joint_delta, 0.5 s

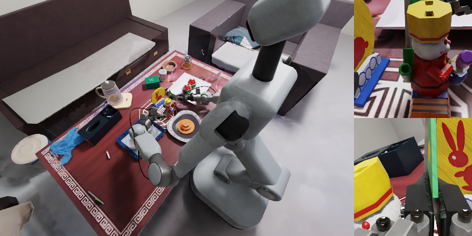R joints -64 71 10 74 41 12 -35, 522 -41 126, 75 67 -1, 61 -68 -41, 7. L joints 40 -49 10 -72 -32 -10 56, 487 77 136, 24 -91 -34, -97 -25 0, 96. Camera -49 535 1035, 36 -43 -83, -76 -65 0

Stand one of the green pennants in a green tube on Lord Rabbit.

R507500485484504515502493 L500500500500500500500501
